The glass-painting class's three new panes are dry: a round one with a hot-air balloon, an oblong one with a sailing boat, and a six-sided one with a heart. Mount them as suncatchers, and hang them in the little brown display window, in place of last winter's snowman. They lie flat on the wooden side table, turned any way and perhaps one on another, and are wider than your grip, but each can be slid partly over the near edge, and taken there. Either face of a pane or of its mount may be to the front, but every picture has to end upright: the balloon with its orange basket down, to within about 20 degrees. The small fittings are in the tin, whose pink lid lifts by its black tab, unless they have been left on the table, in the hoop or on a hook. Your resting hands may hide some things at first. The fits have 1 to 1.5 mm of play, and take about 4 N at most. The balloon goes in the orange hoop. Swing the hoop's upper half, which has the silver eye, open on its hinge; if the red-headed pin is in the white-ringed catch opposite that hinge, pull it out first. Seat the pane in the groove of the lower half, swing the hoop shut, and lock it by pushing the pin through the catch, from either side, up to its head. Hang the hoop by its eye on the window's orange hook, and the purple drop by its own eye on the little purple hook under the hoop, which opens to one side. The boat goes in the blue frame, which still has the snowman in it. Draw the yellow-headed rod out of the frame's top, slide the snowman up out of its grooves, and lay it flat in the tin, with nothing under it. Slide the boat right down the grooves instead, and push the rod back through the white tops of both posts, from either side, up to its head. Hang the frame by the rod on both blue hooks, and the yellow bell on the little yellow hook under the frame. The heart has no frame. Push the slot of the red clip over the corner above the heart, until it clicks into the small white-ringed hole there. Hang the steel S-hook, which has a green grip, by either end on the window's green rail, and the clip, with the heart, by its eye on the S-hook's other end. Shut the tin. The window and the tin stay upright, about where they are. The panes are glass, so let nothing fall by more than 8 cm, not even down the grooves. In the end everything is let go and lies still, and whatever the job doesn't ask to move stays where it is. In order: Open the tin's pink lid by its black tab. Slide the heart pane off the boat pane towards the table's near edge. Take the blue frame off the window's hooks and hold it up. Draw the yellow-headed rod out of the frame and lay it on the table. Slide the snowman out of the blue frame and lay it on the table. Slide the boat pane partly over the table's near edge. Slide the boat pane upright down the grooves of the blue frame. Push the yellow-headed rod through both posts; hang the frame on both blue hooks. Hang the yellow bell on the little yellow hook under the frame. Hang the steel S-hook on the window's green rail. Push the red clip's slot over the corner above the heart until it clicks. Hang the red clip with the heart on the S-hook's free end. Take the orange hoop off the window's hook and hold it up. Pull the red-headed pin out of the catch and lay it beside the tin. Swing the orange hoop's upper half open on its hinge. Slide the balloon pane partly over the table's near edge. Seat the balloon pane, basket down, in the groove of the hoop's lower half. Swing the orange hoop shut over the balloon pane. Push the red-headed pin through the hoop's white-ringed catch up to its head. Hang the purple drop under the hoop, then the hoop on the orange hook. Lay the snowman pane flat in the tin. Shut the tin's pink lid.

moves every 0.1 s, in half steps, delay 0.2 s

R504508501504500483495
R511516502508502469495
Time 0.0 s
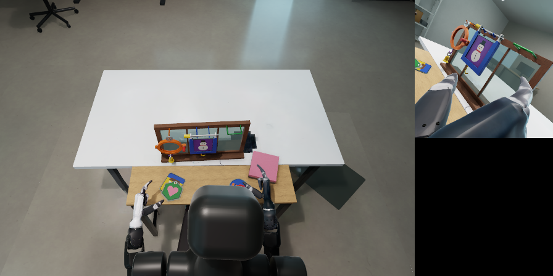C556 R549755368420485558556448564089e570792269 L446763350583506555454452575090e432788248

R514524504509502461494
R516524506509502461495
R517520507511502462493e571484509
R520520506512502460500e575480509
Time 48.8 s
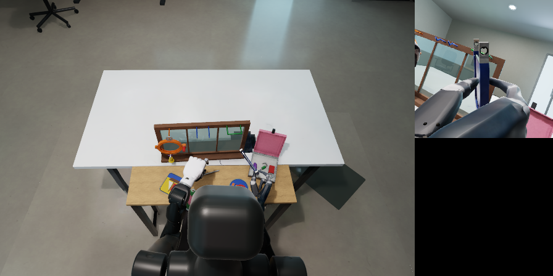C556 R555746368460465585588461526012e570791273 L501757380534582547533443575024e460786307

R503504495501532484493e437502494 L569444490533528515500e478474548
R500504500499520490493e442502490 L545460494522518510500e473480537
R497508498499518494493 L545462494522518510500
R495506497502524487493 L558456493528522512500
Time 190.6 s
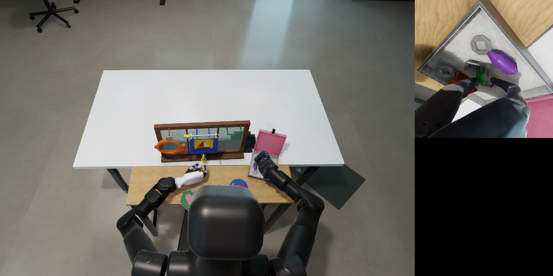C556 R578795401545589508452517586019e605742329 L491782398523512597597498477030e418769316

R501508496
R499508494497500501478
R499508494497500501478
R501506496
R499508494
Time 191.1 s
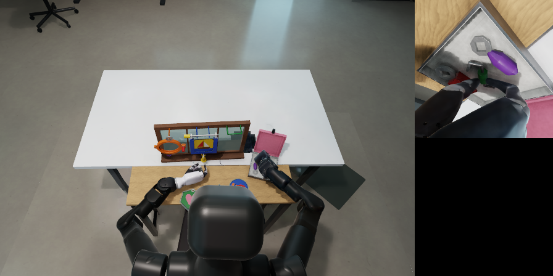C556 R578795401545589508452516586000e605743329 L491782398523512597597498477030e418769316

R499508494
R501508496
R499506494
R501506496
R501506496
R499506494
R501506496
R498506496
R498506496
R501506496
R496498495498500499514
R492490494498500499506
R484476494498498499510
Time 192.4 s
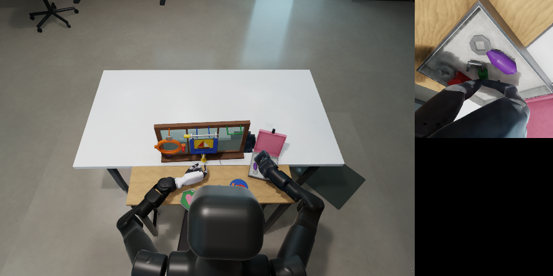C556 R578795401545589508452517586000e605742329 L491782398523512597597498477030e418769316

R482466495498500499511
R478454500502500501520
R478448504504498501516
R484456509506498502509
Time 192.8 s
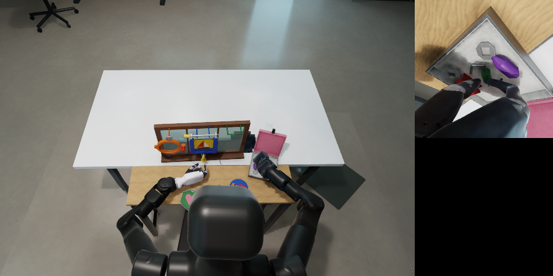C556 R575793398546589504452521585015e605741330 L491782398523512597597498477030e418769316

R492468512
R501480510
R503484509
R502484508
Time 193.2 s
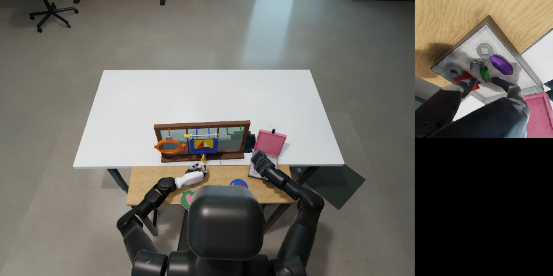C556 R572790398545589505450520584021e604740331 L491782398523512597597498477030e418769316

R502486508
R501490506
R501496503
hold
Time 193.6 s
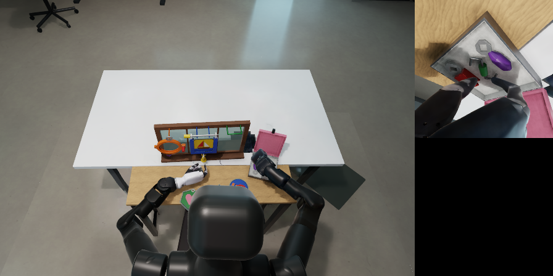C556 R572788399545589507450519585021e604739331 L491782398523512597597498477030e418769316

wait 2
R506514499500494500500
R511526498500488500500
R514530497498488499500
R519534493497492498500
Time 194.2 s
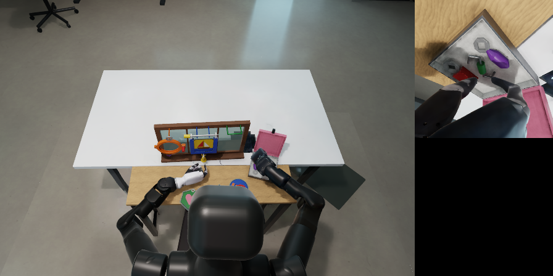C556 R572788400543589510447517583021e605739330 L491782398523512597597498477030e418769316

R513530494498494499500
R511524495
R509522497
R508520498
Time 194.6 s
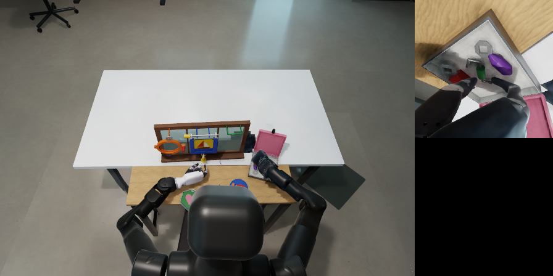C556 R574792400544589511443518581021e606741329 L491782398523512597597498477030e418769316

R508520498
R506520499
R504516498
R501510498
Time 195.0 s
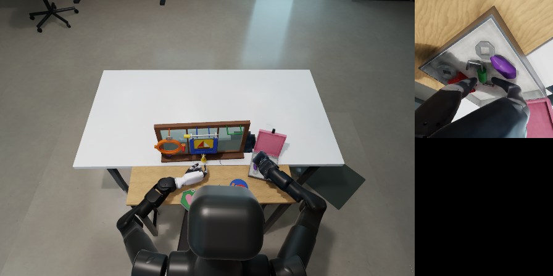C556 R576795400544589511444518581021e607741328 L491782398523512597597498477030e418769316

R499508497
R498508496
R498508496
R497506498
R498504499
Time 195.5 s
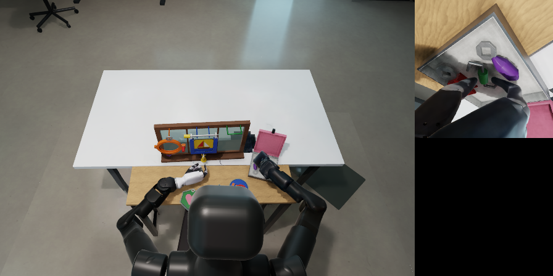C556 R577795400544589511444518581021e607742328 L491782398523512597597498477030e418769316

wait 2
R497502498500498500496
R493502496
R493502496
R495500497
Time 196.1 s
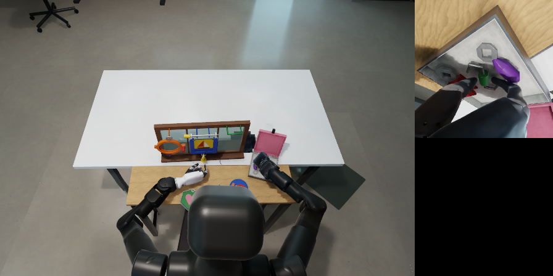C556 R577796400544589511443518580021e607742328 L491782398523512597597498477030e418769316

R497500498500500500479
R498500499500500500479
R498500499500500500493
R497500501500500500493
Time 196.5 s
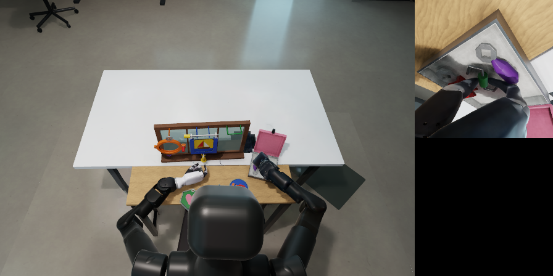C556 R576796399544589511443518580012e607742328 L491782398523512597597498477031e418769316

R498500499500500500493
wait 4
R500470500499500502493
R499440497498502503493
R500418500499502504493
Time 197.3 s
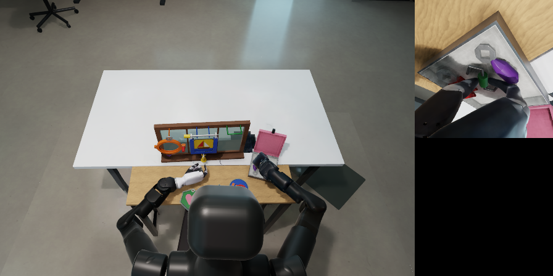C556 R575796398544589510443519580012e607741328 L491782398523512597597498477031e418769316

R508434510
R507464500495508511493
R502486482485514523493
R503498478483518529493
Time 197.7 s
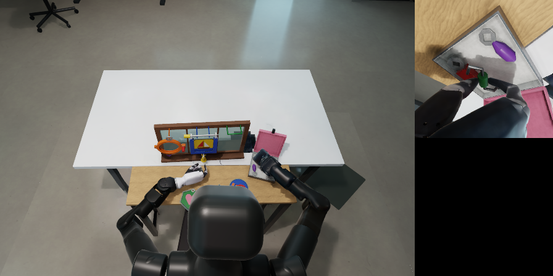C556 R574786397539592506444518581012e609738328 L491782398523512597597498477031e418769316

R508508477481520528493
R509516472480520527493
R505514474480520530493
R504508476482518531493
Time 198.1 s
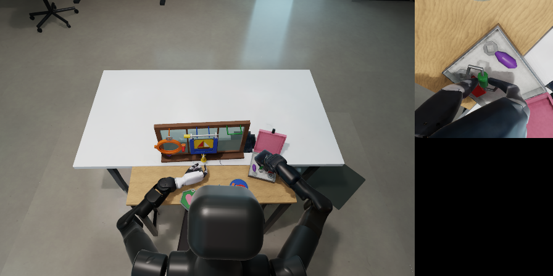C556 R572786393518598491449517584012e610738327 L491782398523512597597498477031e418769316

R504508476483520529493
R503504478483520529493
R502500479482520531493
R502496482482520531493e514500486
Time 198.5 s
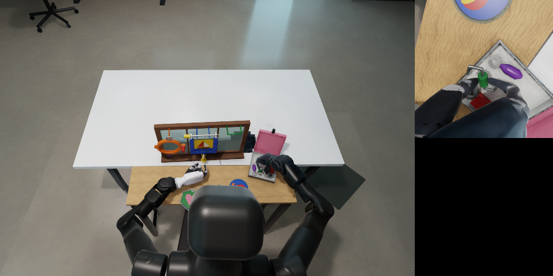C556 R570786389494598479456516588012e612740324 L491782398523512597597498477031e418769316

R501494484482518531493e515500484
R506484492486520532493
R504480493486520532493
R505482489485520531493
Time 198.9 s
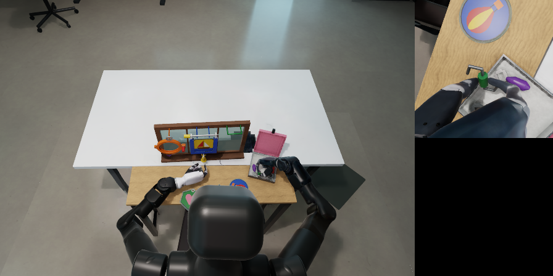C556 R568783385468590469462518591012e614742321 L491782398523512597597498477031e418769316

R506482492486520532493
R509476494486518532493
R509476494485518533493
R511472498487518534493
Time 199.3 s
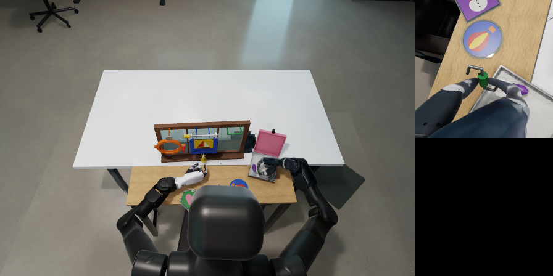C556 R567778384445576467469518593012e615744319 L491782398523512597597498477031e418769316

R513470499488518533493e517498482
R517468499488518533493e519496482
R523460505490520534493
R521460504490518534493
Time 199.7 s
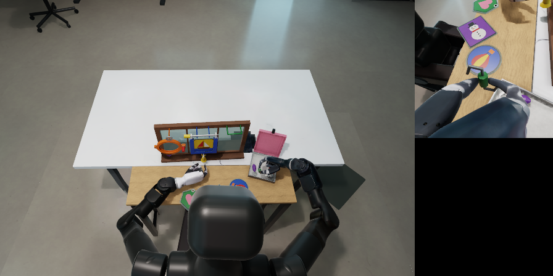C556 R566772383424556467474520594012e617745316 L491782398523512597597498477031e418769316

R511468498487514534493
R494478487485508533493
R483486482487502530493e503510488
R479496481490498522493e504504491
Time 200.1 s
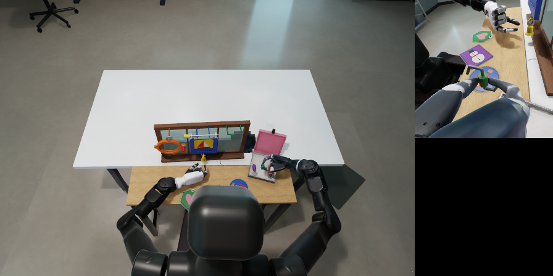C556 R568763383410534473479521596012e618747313 L491782398523512597597498477031e418769316

R486496488494498516493
R490488493496500514493
R488492492497498512493
R487498491496498509493
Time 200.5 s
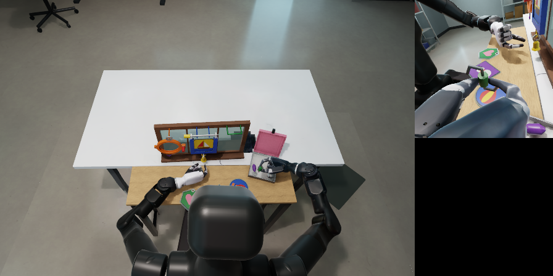C556 R564762380407520469474524594012e618748312 L491782398523512597597498477031e418769316

R487496491496498509493e504496498
R487494491498498511493e507492497
R493492496499498509493
R502488501
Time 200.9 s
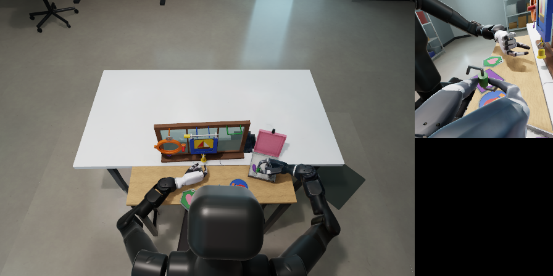C556 R560763377407511465469526591012e618749311 L491782398523512597597498477031e418769316

R502494501
R503496502
R502494504
R502494504
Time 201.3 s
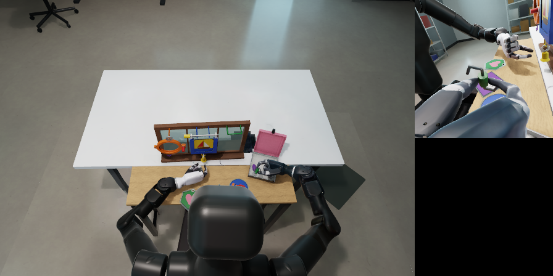C556 R560762377407509466469525592012e618749311 L491782398523512597597498477031e418769316

R502494504
R503496502
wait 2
R486492488494498516493
R469484475487494530493
R462488467484490535493
R456494461483488537493
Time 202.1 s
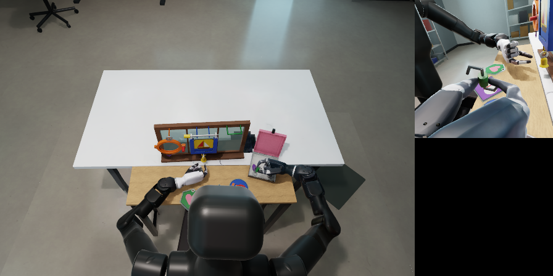C556 R559757377406499466466523591012e617751310 L491782398523512597597498477031e418769316

R463486466482490538493e486528488
R466486465482490538493e489524488
R476484472484492535493 L522484486489502488500
R483480475485492538493 L540468472477504477500
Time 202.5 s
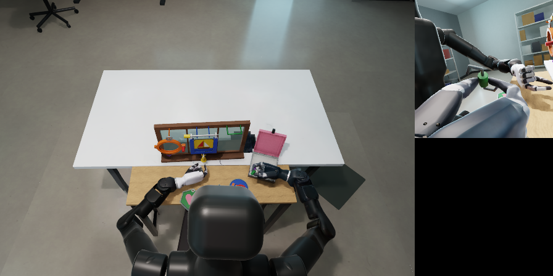C556 R552754370413471460453523585012e614756308 L491782398523512597597498477031e419770316

R483484475483492539493 L553456463472508474500
R484486473482492538493e486526486 L556454463473508472500
R488484475482492538493e488522485 L556454463471508471500
R497484479486494536493 L556456463471508471500e509496511
